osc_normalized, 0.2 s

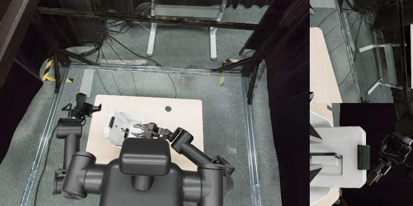R 297 105 201, 12 96 -27, 99 -13 1, 35. L 464 379 211, 78 -21 -58, -27 -96 -1, 107. Camera -14 -37 1379, 39 3 -92, 7 -100 0

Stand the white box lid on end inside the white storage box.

[-0.014, -0.071, 0.059, 0.000, 0.000, 0.000, 0.35, 0.000, 0.000, 0.000, 0.000, 0.000, 0.000, -1.00]
